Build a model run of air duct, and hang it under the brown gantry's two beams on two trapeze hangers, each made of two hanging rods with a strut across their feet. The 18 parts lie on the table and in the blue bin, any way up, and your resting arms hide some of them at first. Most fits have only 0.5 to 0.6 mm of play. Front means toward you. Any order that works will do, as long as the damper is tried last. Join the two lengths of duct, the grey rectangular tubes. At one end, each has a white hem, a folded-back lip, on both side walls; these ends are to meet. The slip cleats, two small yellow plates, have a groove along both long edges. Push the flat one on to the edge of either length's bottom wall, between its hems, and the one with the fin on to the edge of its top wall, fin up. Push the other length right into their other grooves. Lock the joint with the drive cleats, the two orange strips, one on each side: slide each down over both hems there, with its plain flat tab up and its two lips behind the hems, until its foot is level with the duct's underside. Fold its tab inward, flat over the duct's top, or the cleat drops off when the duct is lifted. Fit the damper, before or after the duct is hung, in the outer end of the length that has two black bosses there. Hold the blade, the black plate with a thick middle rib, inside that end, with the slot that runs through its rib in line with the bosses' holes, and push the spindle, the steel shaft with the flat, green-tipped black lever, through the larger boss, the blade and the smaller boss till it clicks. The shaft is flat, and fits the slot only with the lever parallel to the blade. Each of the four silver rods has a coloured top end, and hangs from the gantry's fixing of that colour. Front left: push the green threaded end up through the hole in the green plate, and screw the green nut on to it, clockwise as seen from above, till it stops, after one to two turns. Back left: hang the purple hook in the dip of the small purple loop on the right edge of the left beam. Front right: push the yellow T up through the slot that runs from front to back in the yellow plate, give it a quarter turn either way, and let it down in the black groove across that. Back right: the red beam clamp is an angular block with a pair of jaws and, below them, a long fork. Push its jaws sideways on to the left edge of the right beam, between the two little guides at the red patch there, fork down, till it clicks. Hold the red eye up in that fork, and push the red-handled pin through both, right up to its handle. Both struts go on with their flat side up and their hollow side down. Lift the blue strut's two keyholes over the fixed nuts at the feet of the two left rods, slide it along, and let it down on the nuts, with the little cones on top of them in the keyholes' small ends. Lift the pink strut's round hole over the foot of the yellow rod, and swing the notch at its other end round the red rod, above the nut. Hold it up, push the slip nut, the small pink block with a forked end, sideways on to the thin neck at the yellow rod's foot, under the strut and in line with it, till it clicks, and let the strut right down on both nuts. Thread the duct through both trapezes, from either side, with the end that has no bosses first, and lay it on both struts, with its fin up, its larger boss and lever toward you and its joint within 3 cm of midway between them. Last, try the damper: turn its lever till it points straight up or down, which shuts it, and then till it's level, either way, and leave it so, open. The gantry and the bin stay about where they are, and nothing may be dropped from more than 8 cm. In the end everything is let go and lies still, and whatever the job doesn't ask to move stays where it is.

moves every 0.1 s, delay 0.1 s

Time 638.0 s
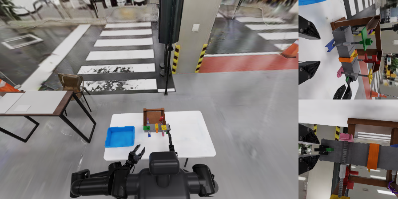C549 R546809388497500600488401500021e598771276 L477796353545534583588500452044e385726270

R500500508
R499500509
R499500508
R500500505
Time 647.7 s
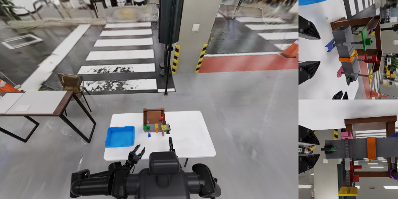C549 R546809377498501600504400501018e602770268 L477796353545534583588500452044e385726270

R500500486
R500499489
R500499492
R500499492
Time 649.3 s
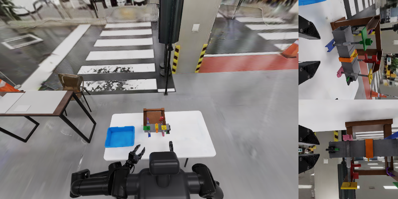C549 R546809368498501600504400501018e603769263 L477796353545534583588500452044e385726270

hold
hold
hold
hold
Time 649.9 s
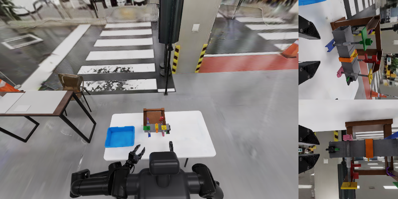C549 R546809368498501600504400501018e603769263 L477796353545534583588500452044e385726270

done
